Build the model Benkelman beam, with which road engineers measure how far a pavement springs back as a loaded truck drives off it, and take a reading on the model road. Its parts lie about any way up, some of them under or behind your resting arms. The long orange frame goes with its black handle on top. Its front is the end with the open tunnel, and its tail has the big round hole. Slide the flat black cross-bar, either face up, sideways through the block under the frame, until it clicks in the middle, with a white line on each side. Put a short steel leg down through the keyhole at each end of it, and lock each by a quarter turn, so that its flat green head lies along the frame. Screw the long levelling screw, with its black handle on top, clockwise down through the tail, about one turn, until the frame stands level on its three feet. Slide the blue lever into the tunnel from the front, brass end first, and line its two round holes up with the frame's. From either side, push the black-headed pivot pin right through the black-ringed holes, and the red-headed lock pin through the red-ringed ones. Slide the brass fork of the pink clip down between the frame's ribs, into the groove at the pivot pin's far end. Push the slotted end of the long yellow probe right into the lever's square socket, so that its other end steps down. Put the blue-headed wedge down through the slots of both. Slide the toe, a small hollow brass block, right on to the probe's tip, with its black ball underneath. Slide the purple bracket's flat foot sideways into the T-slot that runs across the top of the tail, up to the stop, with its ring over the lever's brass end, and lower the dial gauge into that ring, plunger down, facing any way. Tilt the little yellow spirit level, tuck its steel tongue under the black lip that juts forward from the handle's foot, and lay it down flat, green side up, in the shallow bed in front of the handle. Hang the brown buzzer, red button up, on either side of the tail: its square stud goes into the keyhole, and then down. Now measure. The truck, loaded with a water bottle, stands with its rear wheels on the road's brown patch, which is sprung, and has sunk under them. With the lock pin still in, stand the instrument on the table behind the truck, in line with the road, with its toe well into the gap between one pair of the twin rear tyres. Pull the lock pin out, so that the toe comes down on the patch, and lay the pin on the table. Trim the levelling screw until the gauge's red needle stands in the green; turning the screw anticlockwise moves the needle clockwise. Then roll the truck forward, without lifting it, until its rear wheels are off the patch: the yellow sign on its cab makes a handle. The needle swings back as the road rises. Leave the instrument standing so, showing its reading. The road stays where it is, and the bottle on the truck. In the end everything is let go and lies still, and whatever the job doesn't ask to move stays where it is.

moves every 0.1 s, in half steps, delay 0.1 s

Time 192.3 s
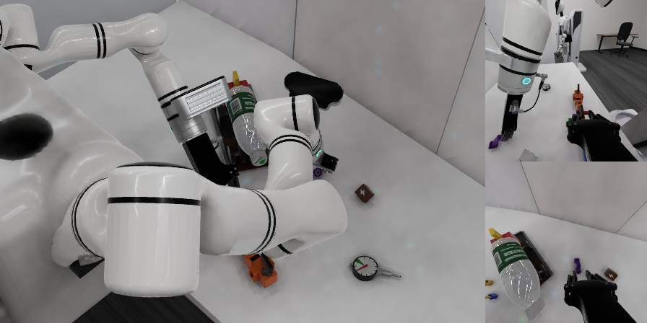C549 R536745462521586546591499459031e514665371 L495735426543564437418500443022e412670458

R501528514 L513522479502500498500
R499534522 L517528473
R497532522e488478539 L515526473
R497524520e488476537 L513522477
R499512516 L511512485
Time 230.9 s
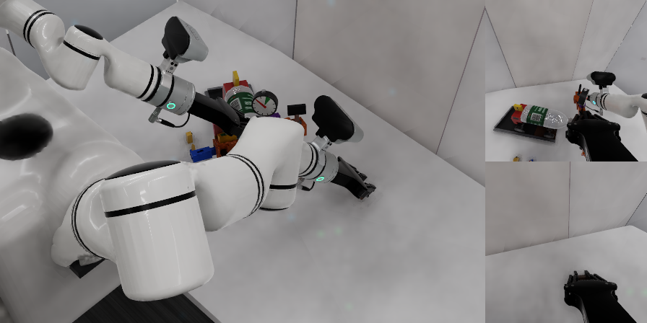C549 R559749454562571533547499412025e509657384 L506711454576562516534482408008e401656474

R524432491531524522490
R524430491550536537490
R531430484559542547490
R529432484563548553490
R519442483561548559490
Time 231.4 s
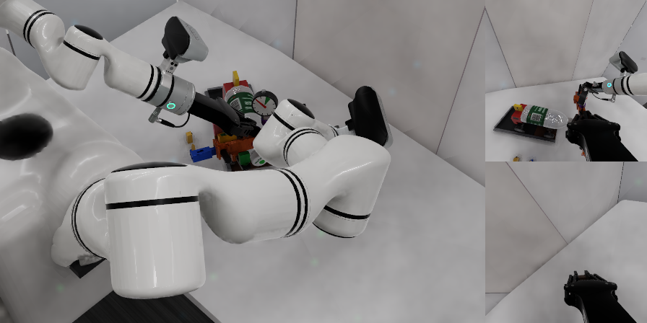C549 R559733454550574545521540411025e529650369 L506711454576562516534482408008e401656474

R511448483559546563490
R501458482556546569490e499540396
R495464480550546572490e481548407
R481474481546544578490
R471476485544540584490
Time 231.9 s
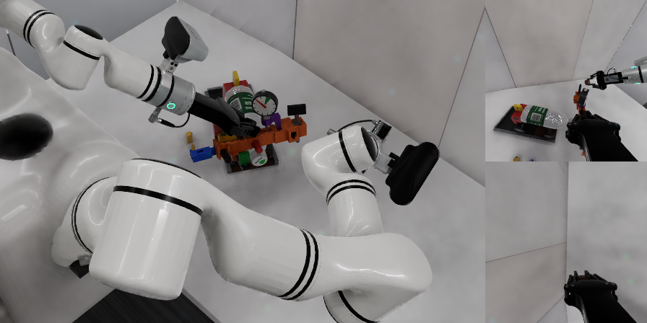C549 R558719452527568568445569453025e533657342 L506711454576562516534482408008e401656474

R475474483539538586490
R479472483533538586490e474524453
R475476483527536589490e468530468
R459484484523532597490
R457488484517528597490
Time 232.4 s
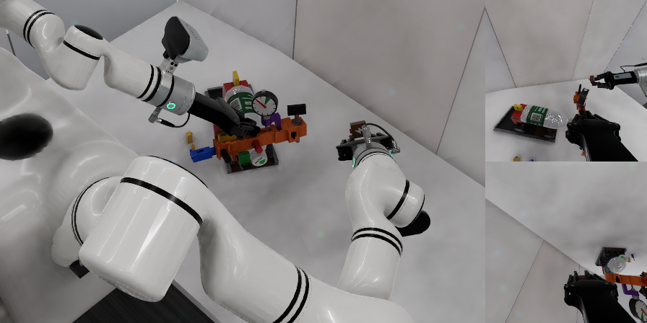C549 R549712449502555583401512495025e528663330 L506711454576562516534482408008e401656474

R457486486515526597490
R445494485509522598490
R441498485505518600490e470528510
R435502483501514600490e475524519
R429508484497510600490
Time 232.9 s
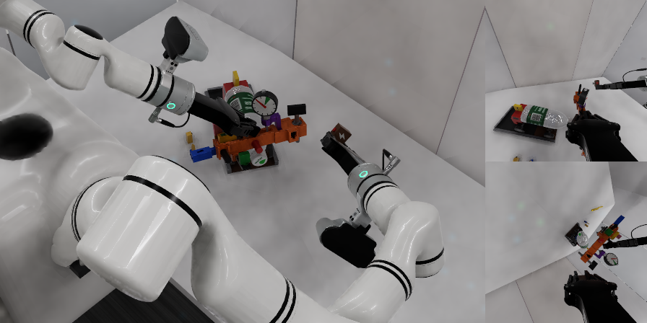C549 R538710446480540590423437511025e523668330 L506711454576562516534482408008e401656474

R431510488497506592490
R438506495496506584490
R451504513499504556490
R467504526499500528490
R481502527501500510490
